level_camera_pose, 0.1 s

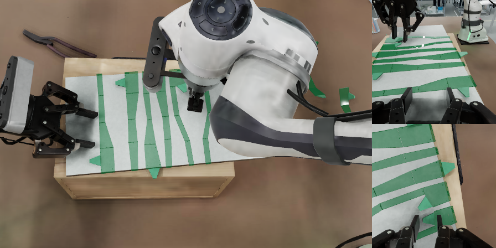R 88 683 367, 3 97 25, 13 -26 96, 32. L -115 688 266, 86 50 0, 0 0 -100, 57. Camera 917, 9 92 38, 100 -10 0
R522671342503597525513474596032 L471672316586550500500500400057

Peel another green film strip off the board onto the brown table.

R522671344504597525512474596031 L470675316585553500500501400056
